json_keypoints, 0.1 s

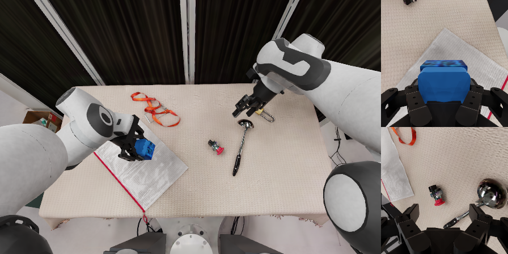R 556 -170 155, -31 45 -84, 33 -77 -54, 79. L 415 211 118, -18 -46 -87, -98 14 13, 59. Camera 196 19 867, 39 1 -92, 2 -100 -1
{"right": {"points": [593.2, -224.1, 255.3, 539.9, -131.6, 181.8, 572.7, -207.6, 128.3]}, "left": {"points": [437.1, 265.7, 222.2, 376.4, 216.4, 122.8, 454.4, 205.5, 112.4]}}

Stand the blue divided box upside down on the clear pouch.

{"right": {"points": [619.5, -242.3, 249.6, 566.4, -168.1, 157.2, 617.8, -244.1, 119.8]}, "left": {"points": [424.7, 253.0, 228.8, 392.8, 224.8, 114.9, 431.1, 216.7, 112.9]}}
